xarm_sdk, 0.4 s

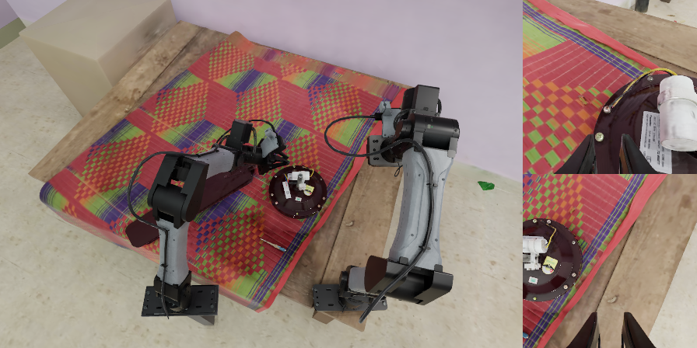R 273 -285 318, 46 1 -89, -1 -100 -2, 17. L 410 -75 112, 13 -89 -43, -99 -15 2, 18. Camera -149 -10 923, 53 1 -85, -1 -100 -2
right.set_servo_cartesian([273.4, -285.1, 317.7, -178.5, -27.1, -1.5])
right.set_gripper_position(145)
left.set_servo_cartesian([409.9, -74.8, 112.4, 177.7, -64.4, -79.5])
left.set_gripper_position(155)

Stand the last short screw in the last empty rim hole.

right.set_servo_cartesian([273.4, -285.2, 317.7, -178.5, -27.0, -1.5])
right.set_gripper_position(143)
left.set_servo_cartesian([401.5, 10.2, 178.2, 171.1, -55.5, -55.4])
left.set_gripper_position(147)
